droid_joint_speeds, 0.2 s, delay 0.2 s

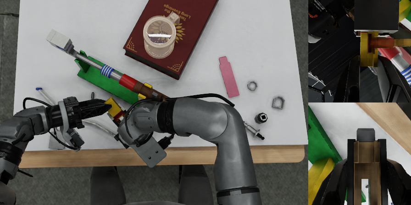R joints -89 -11 103 14 -32 -35 47, 210 34 90, 5 2 -100, -63 78 -2, 40. L joints -34 61 -49 18 95 -30 54, 272 95 154, 23 -93 -28, 49 36 -79, 18. Camera 125 -11 952, 18 -1 -98, -4 -100 0

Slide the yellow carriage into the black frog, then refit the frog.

[0.00, 0.00, 0.00, 0.00, 0.00, 0.00, 0.00, 1.00, 0.08, -0.02, 0.00, -0.06, 0.01, 0.06, -0.06, 1.00]
